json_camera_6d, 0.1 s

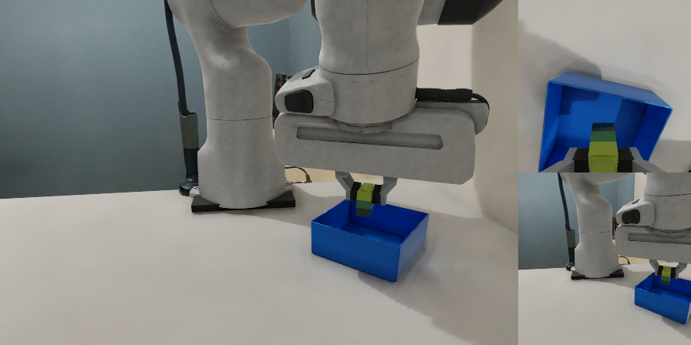R 125 23 414, 16 82 54, -90 -11 43, 15. Camera 233, -3 -95 -30
{"arm": {"position": [0.125, 0.023, 0.414], "rotation": [-0.416, 0.555, -0.721, -0.896, -0.111, 0.431], "gripper": 0.015}}

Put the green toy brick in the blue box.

{"arm": {"position": [0.125, 0.033, 0.415], "rotation": [-0.443, 0.558, -0.702, -0.880, -0.119, 0.460], "gripper": 0.000}}
